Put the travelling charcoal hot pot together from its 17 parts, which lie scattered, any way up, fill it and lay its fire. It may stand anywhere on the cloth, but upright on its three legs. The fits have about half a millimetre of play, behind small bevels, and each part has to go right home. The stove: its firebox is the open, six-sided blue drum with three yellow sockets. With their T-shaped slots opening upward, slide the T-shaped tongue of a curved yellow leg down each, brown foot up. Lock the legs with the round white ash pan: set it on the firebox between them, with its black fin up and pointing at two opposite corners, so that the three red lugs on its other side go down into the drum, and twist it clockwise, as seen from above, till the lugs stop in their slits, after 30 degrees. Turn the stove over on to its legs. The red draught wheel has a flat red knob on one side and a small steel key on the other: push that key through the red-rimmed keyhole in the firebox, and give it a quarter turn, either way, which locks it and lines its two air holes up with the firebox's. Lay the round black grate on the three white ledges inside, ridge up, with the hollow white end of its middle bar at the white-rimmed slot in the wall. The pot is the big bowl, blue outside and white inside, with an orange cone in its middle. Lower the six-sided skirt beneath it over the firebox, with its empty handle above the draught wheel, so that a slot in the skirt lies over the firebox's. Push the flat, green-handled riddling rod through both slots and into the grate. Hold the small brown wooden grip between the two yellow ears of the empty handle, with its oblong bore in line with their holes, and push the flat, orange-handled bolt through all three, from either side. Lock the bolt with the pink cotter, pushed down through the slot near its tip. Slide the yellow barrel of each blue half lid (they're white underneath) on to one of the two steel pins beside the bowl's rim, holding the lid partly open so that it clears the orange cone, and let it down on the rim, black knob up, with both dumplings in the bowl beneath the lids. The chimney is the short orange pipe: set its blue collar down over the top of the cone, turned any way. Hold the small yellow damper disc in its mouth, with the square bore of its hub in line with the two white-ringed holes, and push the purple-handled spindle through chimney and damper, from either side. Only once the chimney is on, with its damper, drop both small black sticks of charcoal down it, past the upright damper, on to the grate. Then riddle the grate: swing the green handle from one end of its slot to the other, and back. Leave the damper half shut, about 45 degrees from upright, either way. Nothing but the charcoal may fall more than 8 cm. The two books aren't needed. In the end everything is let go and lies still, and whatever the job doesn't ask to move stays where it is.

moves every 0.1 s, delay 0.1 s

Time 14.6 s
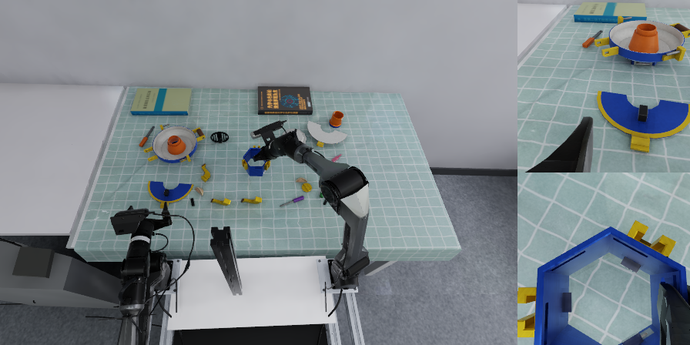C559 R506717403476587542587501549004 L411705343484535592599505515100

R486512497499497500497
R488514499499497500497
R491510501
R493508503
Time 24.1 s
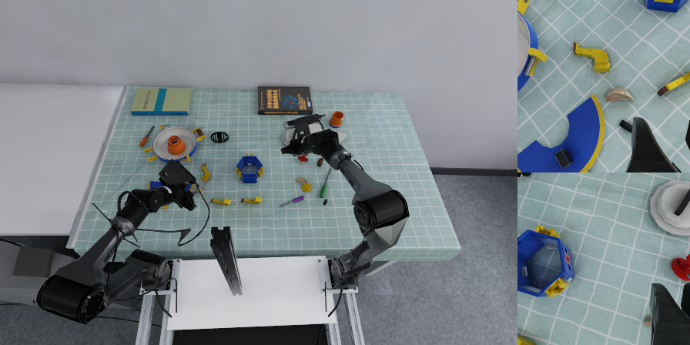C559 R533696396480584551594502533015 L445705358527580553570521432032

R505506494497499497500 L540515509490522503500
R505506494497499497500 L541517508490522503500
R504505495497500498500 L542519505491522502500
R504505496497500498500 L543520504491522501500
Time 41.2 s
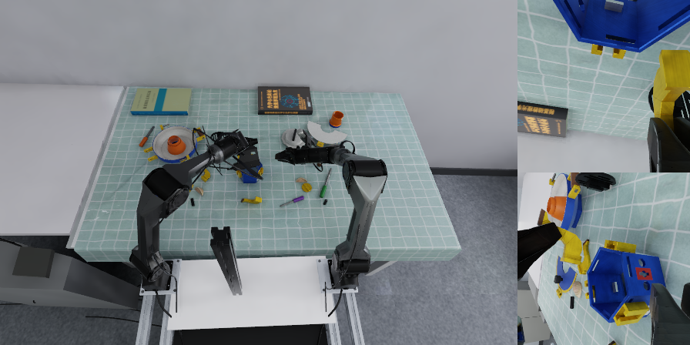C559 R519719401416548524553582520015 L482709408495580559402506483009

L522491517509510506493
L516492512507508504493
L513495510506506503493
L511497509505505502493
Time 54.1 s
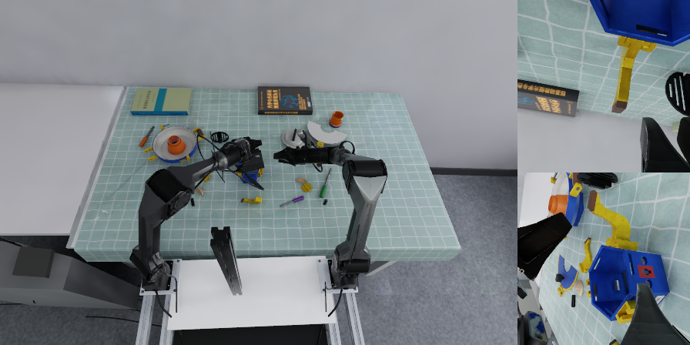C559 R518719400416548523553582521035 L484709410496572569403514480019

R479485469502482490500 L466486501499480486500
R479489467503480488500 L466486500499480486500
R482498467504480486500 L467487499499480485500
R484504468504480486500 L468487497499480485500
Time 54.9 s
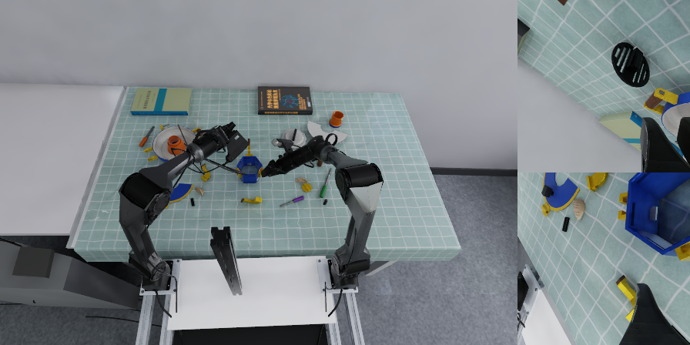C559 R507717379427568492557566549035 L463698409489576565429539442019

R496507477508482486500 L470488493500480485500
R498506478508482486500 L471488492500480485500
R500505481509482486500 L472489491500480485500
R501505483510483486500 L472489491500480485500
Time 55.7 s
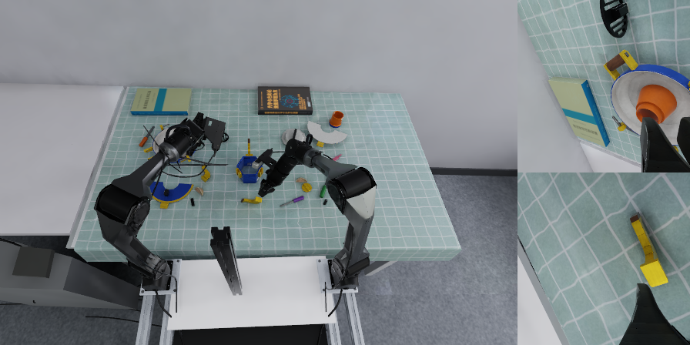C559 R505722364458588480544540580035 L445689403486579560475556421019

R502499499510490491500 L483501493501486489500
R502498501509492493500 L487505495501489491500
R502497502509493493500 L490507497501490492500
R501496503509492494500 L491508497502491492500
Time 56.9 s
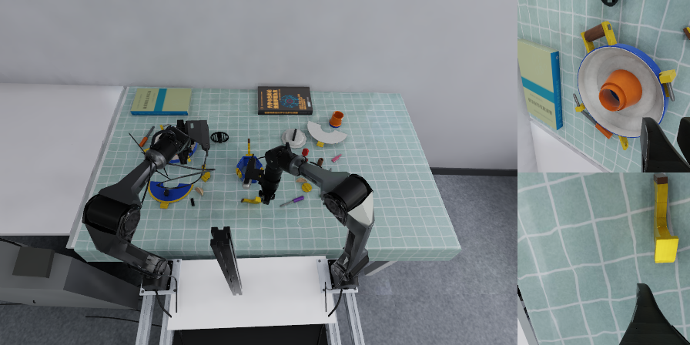C559 R507722360488599494516508598035 L436693397485582556507557418019

R498494507507497498500 L500499504502499498500
R498495507505499500500 L500499504
R497495507504500500500 L500499504
R497495507504501501500 L500499505
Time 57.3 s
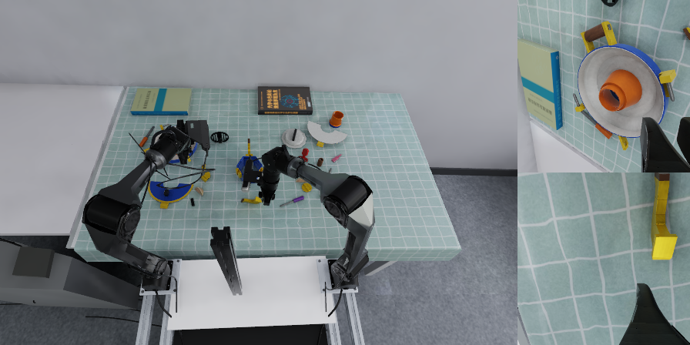C559 R507722360491600498512503599035 L436693397485582556507557418019

R497495506503501501500 L500499505
R497496505503501501500 L501499504
R497496506503501501500 L501499503
R498496506503501501500 L501499503
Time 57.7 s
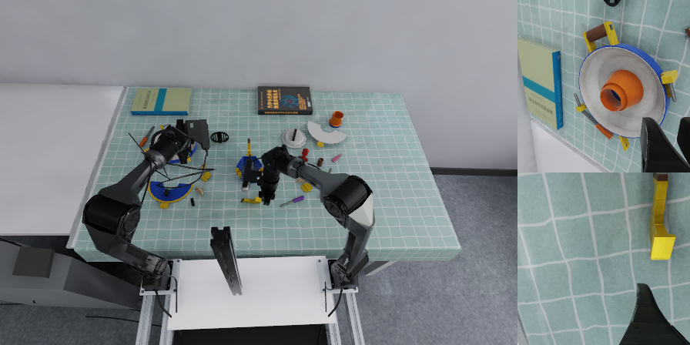C559 R507722360492600498512503599035 L436693397485581557508558419019

R497496505503501501500 L500500503
R497496506503501501500 L500499503
R498496506503501501500 L501499503
R498496506503501501500 L501499503
R497496506503501501500 L501499503
R497496506503501501500 L500499503
R498496506503501501500 L500499503
R497495505503501501500 L501499503
R497496505503501501500 L501500502
R497496505503501501500 L501500502
R497496505503501501500 L500500502
R498496505503500501500 L500500502
R497495505503500501500 L500500502
R498496505 L500500502
R498497505 L500500502
R498497505 L500500502
R498497505
R498497505
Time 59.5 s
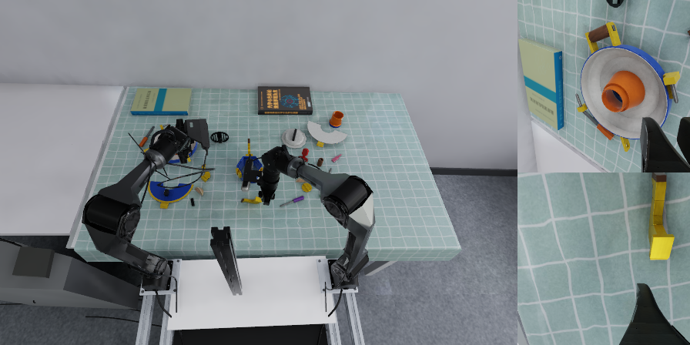C559 R507721360491600499512502599035 L436693398486581557508559419019

R498497505
R498497504
R499498502
hold
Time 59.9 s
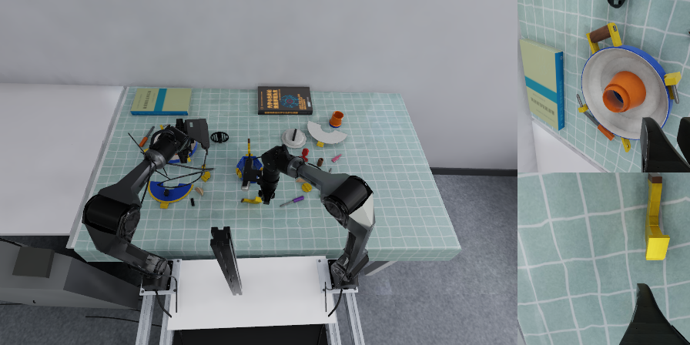C559 R507721361491600500512501599035 L436693398486581558508559420019

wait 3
R498502500
R496504500
R492509501
R489514502
R487519503
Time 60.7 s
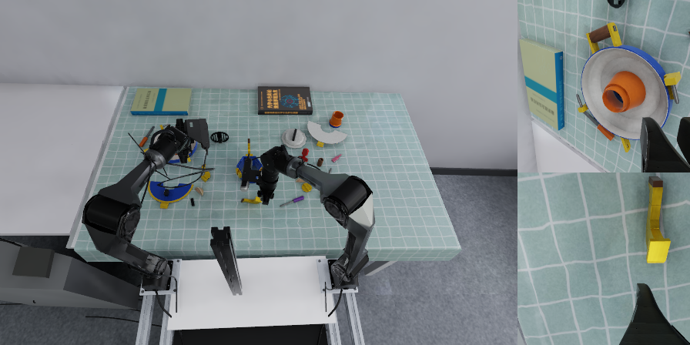C559 R506721361491600500512501599035 L436693398486581557508559420019

R487522503
R491517503
R493517503
R494516503
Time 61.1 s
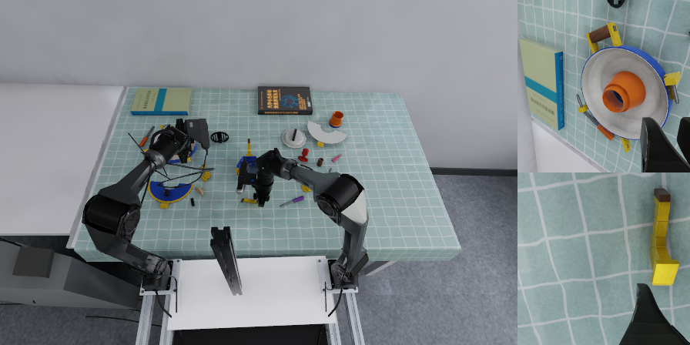C559 R503726361491600500512501599035 L436693398486581557508559420019

R495515502
R497515501
R498515500
R499516499
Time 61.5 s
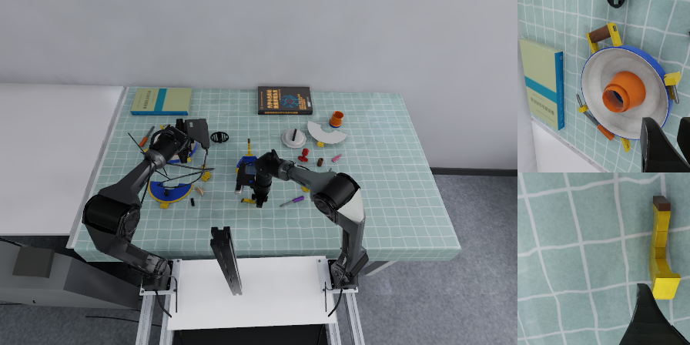C559 R501729362491600501512500599035 L436693398486581557508559420019

R500514499
R500514499
R500514499
R500513498
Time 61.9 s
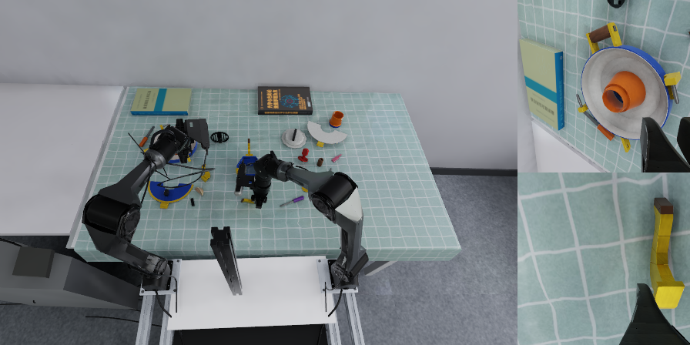C559 R501732362491600501512500599035 L436693398486581557508559420019

R500512498
R501509498
R501508498
R501507498
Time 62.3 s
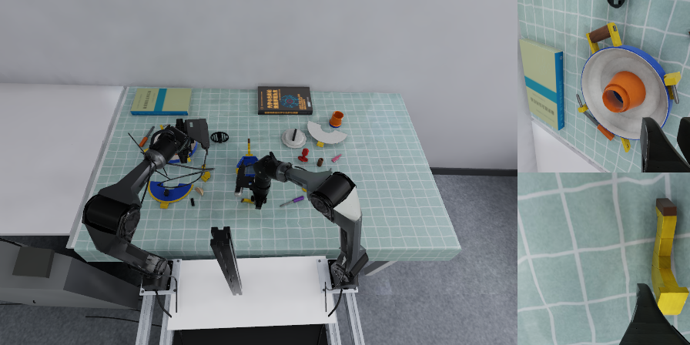C559 R501733362491600501512500599035 L436693398486581557508559420019

R501507498
R501507498
R501507498
R501507498
R501506498
R501504499
hold
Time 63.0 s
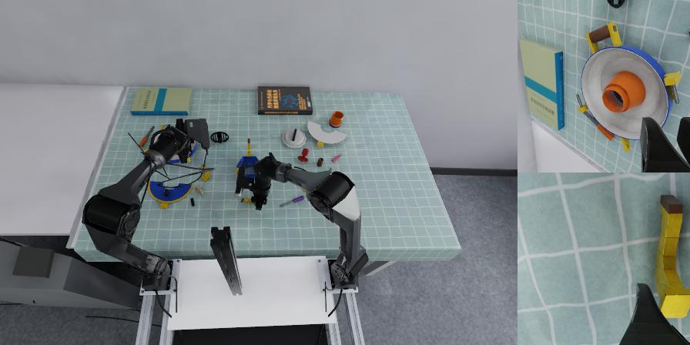C559 R501735362492600501512500599035 L436693398486581557508559420019

hold
hold
R500501499500500501465
R500501499500500501465
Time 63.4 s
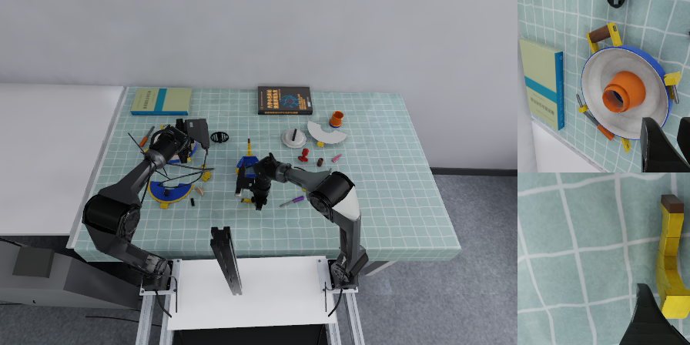C559 R501735362492600501512500599028 L436693398486581557508559420019

R500500500500500501480
R499500500500500501483
R499500500500500501483
R500500500500500500483
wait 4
R500496500
R501493500
R501485500
R501477500
R501470501
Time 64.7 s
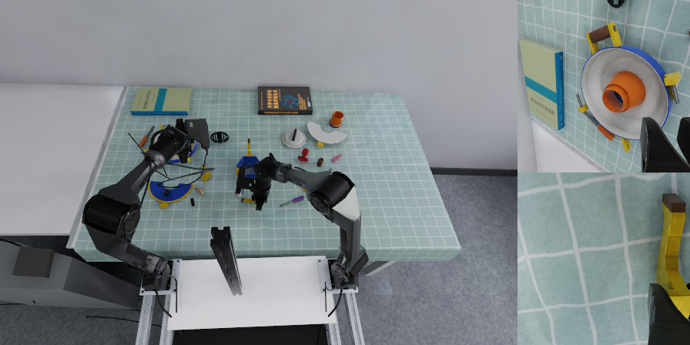C559 R501734362491600501512500599018 L436693398486581557508559420019

R501467501
R501472501
R502478501
R502485501
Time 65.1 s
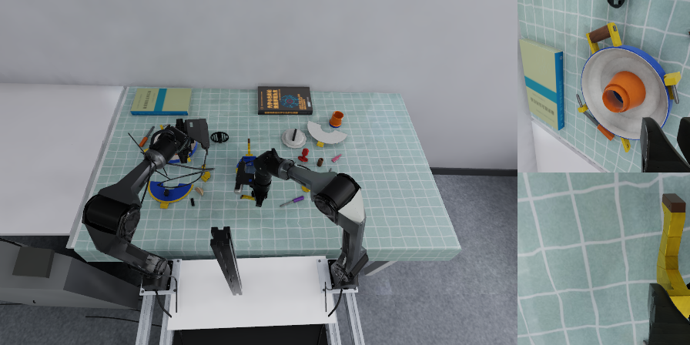C559 R501727362491600501511500599018 L436693398486581557508559420019

R501489501
R501491501
R501492502
R501492502
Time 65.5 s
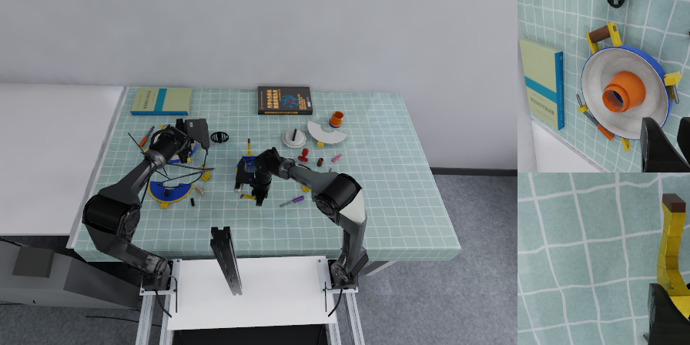C559 R501725362491600500511501599018 L436693398486581557508559420019

R501492502
R500492502
R501492502
R501493502
R501495501
R500495501
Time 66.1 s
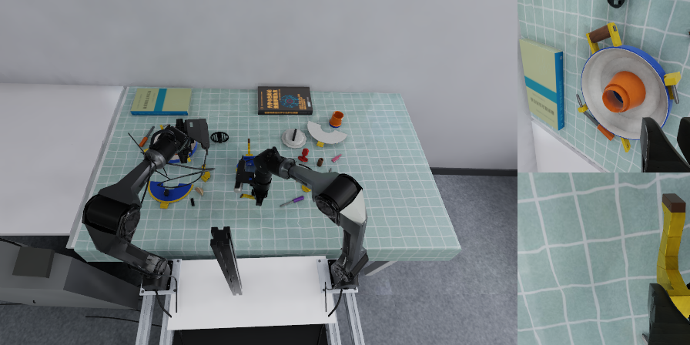C559 R501724362491600501511501599018 L436693398486581557508559420019

R500495501
R501495501
R501495502
R501495502
R501495501
R501495501
R501495501
R501495501
R504495504502501501490 L502501499500499499508
R508495506504503501490 L503503498499497497508
R516495510508505502490 L507506495498494492500
R524496514512507502490 L511509493496491488500
R530494518517508504490 L514511491495488485500
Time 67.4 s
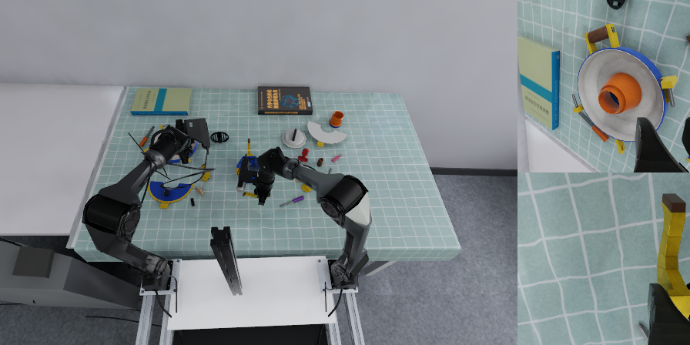C559 R504722362490599505514496599018 L437694397488582556515558420027

R533492520520508506490 L516513489494486484500
R534490518522508507490 L516513488493485483500
R533490517522507508490 L517514486492485483500
R526491518522505510490 L518513485491485483500
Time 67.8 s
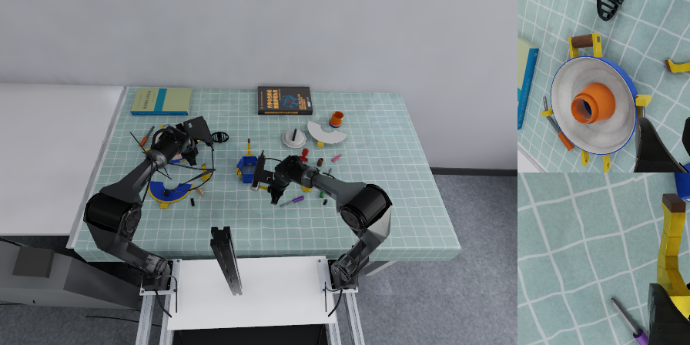C559 R516720367487596526523477594018 L441697395495586551538549421027

R521492520522504511490 L519513485491485484500
R512493524521502512490 L520512485491485484500
R505493526521501513490 L520511485491484484500
R498493524519498515490 L520510485490484484500
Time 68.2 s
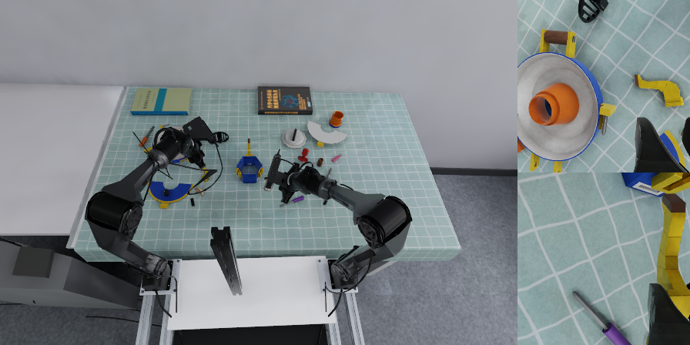C559 R524718373480585548531459586018 L447701391503590543559533427027

R493491520518496517490 L520510484489484485500
R489490513516494518490 L520510484489485485500
R487488508515493519490 L520508485489485485500
R485487499512491521490 L521507485489485485500
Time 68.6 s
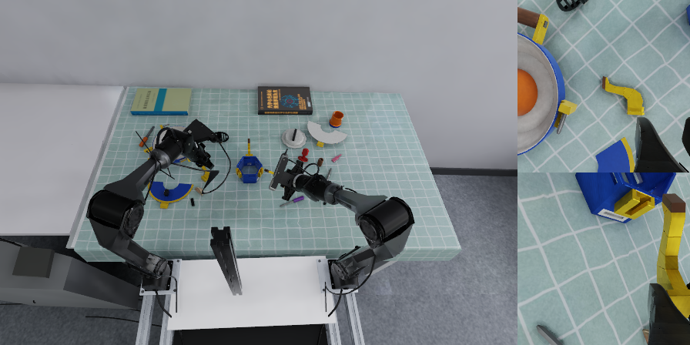C559 R523716379466570562536449578018 L453704387511593535577515437027

R483487492510489521490 L521507484488485486500
R482487484506488521490 L521506484488485486500
R482487480504488521490 L522506484488485486500
R482486474502488522490 L522505484487485486500
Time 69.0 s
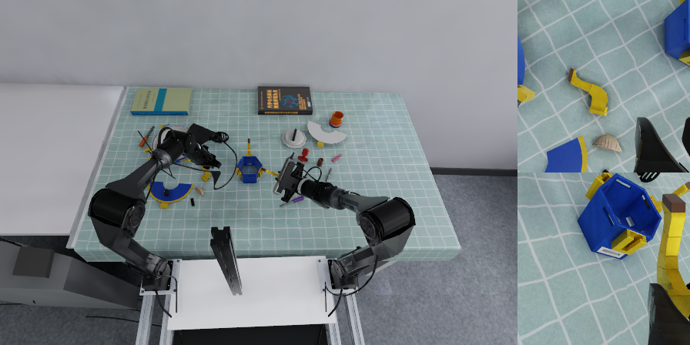C559 R518713376446554564539449577018 L459706384521594528588495452027

R483485471501487522490 L522504483487485487500
R485485470499488521490 L522503483486485487500
R487486471498489519490 L521502484486486487500
R490489476498491514490 L521502484486486487500
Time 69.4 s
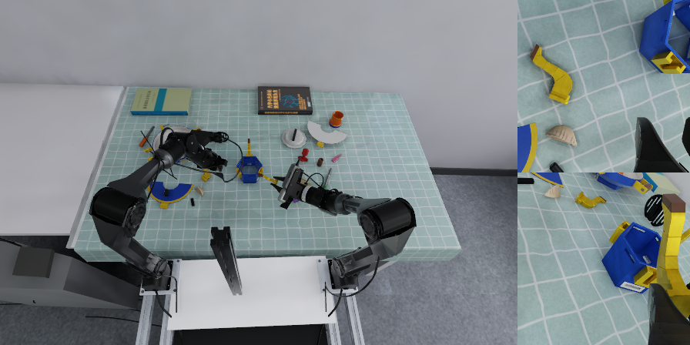C559 R514708368428540557539456581018 L465707380530593521593476472027

R493492482498493511490 L522501484486486488500
R496495489498496507490 L522500484485486488500
R498497494499498505490 L522499484484486488500
R499499497499499503490 L522498484484486488500
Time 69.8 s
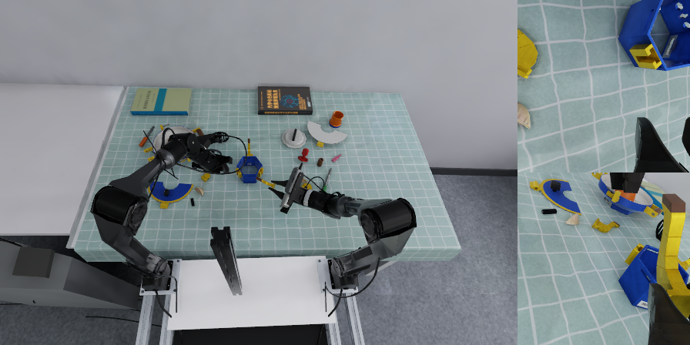C559 R512706363421533551537460584018 L471707376540591514592461494027

R499500497 L522498484484487488500
R499500497 L522497484484487489500
R499500498 L522496484484487489500
R499500498 L522495484483487489500
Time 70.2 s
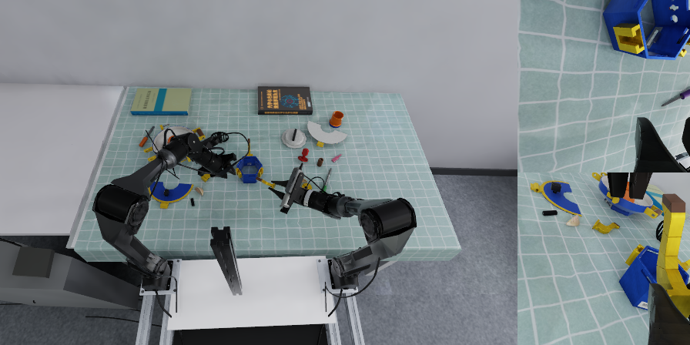C559 R512706363421533551538460584018 L477706373549587508585450517027

R499500497 L521495485483488489500
R499500497 L521494485482488489500
R499500498 L521493485482488489500
R499500498 L521492485482489490500
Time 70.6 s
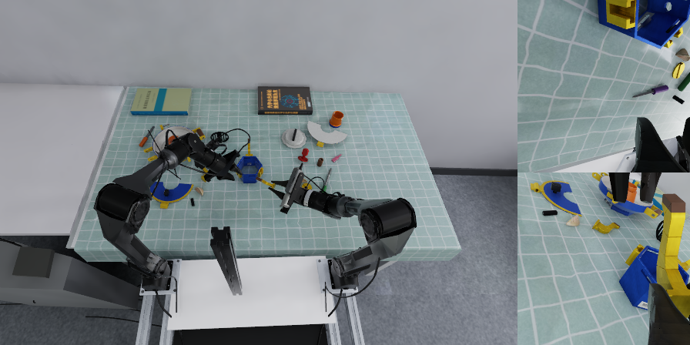C559 R512706363420533551538460584018 L483704371558581504573445540027

R499500497 L521492485482489490500
R499500498 L521491485481489490500
R499500498 L521490486481489489500
R499500498 L519490487482491490500
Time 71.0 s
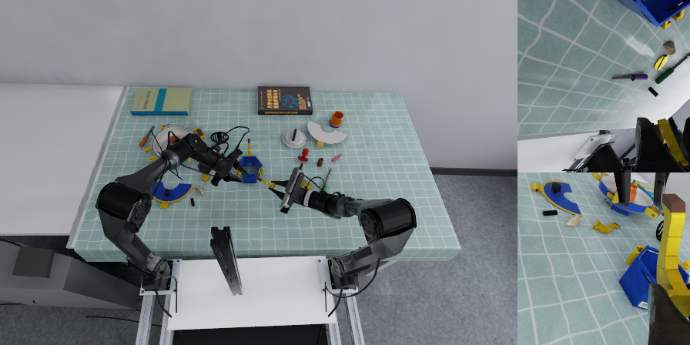C559 R512706363420533551538460584018 L489702368567574499559448561027

R499500498 L517490488484492491500
R499500498 L514492489486494493500
R499501498 L512493489488496494500
R499501498 L511493489489497495500
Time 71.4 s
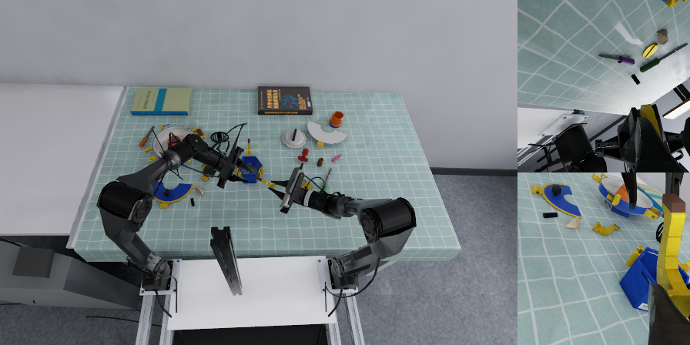C559 R511706363420532551538461584018 L494699367573568497546454576027

L511493490490497495500
L510494490491498495500
L509495491492499496500
L508496491493500496500
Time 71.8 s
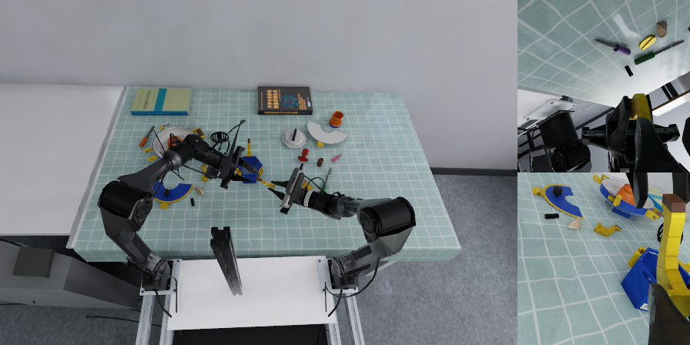C559 R511706363420532550538462584018 L496697366577564495539459583027

L506497491495501497500
L505497492497502498500
L503498492498503499500
L503498492498503499500
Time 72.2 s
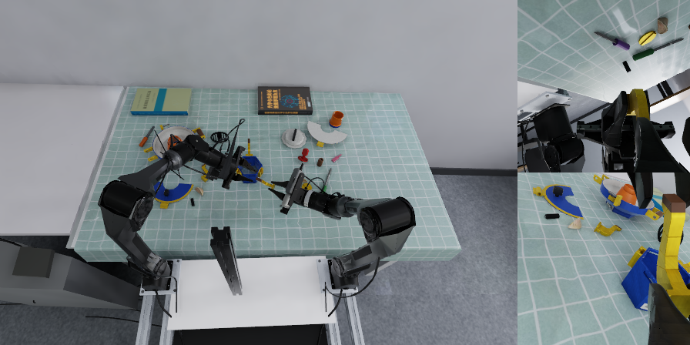C559 R511706362420532550538462584018 L497697366578562495536462585027

L503498492499503499500
L503498493499503499500
L503498493499503499500
L503498493499503499500
L503498493499503499500
L503498493499503499500
L503498494
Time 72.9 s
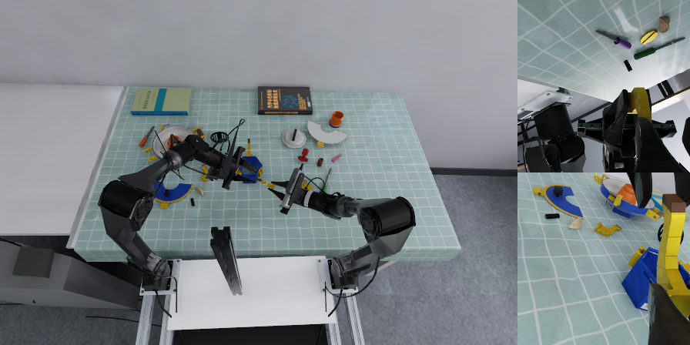C559 R511706362420532550538462584018 L497697365578562494537462585027

L502499496
L501499498
hold
hold
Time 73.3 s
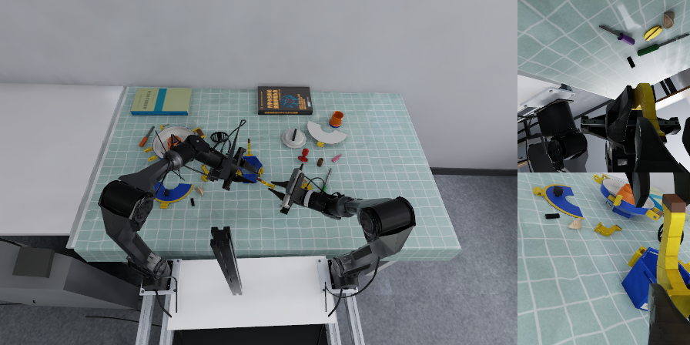C559 R511706362420532550538462584018 L498697364578562492538463585027

L502500499
L504501499
L507504499
L510507500500501499500
L512509501
L513510503
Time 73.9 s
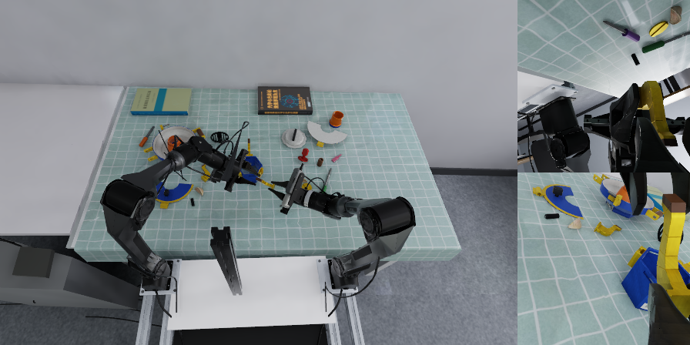C559 R511706362420532550538462584018 L500698362579561490539464585027

L513509503
L511509503
L507506504
L506505504
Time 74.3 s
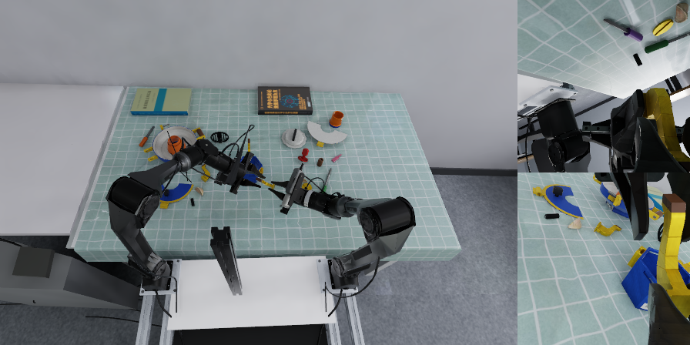C559 R511706362420532550538462584018 L504701362579561489539464585027

L506505504
L506505503
L506505503
L506505504
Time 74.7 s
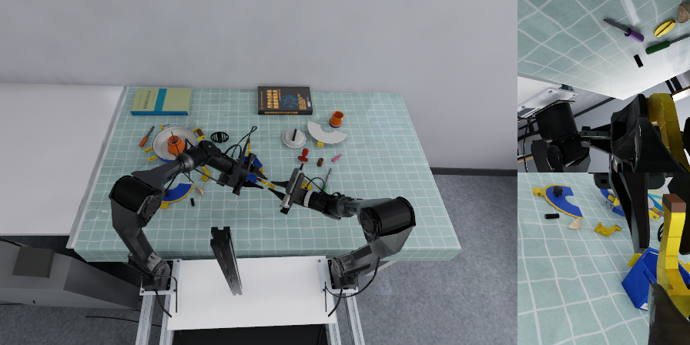C559 R511706362420532550538462584018 L506702362579561489539464585027

L505505504
L504504504
L502502504
L501501504
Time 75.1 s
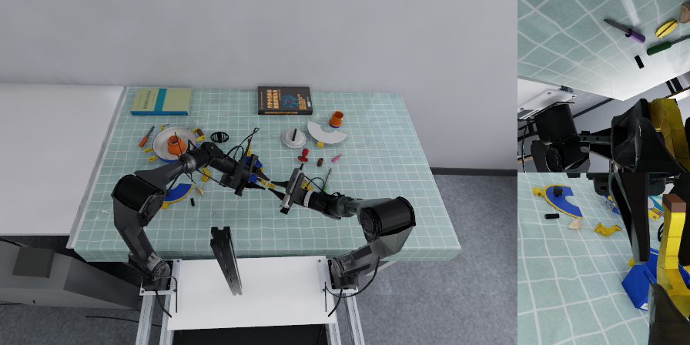C559 R511706362420532550538462584018 L508703361579561489539464585027

L501501504
L501501504
L500501504
L500501504
L500501504
L500501504
L500501504
L500501504
L500501503
L500500502
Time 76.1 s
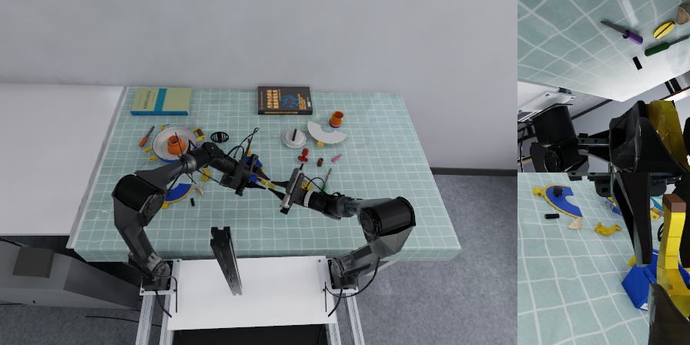C559 R511706362420532550538462584018 L508704362579561490539463584027

hold
hold
hold
L500500500500500499474
L500500500500500499474
